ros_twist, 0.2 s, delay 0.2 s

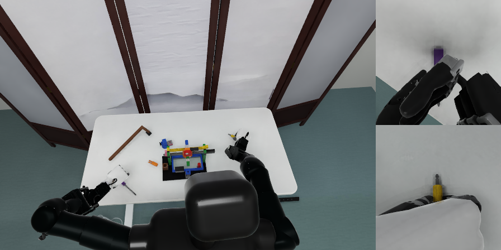R 607 -266 14, 43 37 -83, 73 -68 8, 13, tips -18 143 184, -14 176 188, -25 143 149, -46 148 144, -68 151 138. L 342 385 41, 1 1 -100, 75 -66 0, 35, tips 44 115 189, 44 187 194, 49 130 149, 69 134 140, 89 138 129. Camera -104 41 1182, 57 -2 -82, -4 -100 -1

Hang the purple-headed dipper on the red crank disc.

right_twist: {linear: {x: 0.000, y: 0.000, z: 0.000}, angular: {x: 0.00, y: 0.00, z: 0.00}}
right_gripper: {position: 0.000}
right_thumb: {thumb_x: 0.000, thumb_y: 0.000, thumb_z: 0.000}
right_index: {index_x: 0.000, index_y: 0.000, index_z: 0.000}
right_middle: {middle_x: 0.000, middle_y: 0.000, middle_z: 0.000}
right_ring: {ring_x: 0.000, ring_y: 0.000, ring_z: 0.000}
right_little: {little_x: 0.000, little_y: 0.000, little_z: 0.000}
left_twist: {linear: {x: 0.002, y: 0.001, z: -0.020}, angular: {x: 0.00, y: 0.00, z: 0.00}}
left_gripper: {position: 0.027}
left_thumb: {thumb_x: 0.000, thumb_y: 0.000, thumb_z: 0.000}
left_index: {index_x: 0.000, index_y: 0.000, index_z: 0.000}
left_middle: {middle_x: 0.000, middle_y: 0.000, middle_z: 0.000}
left_ring: {ring_x: 0.000, ring_y: 0.000, ring_z: 0.000}
left_little: {little_x: 0.000, little_y: 0.000, little_z: 0.000}
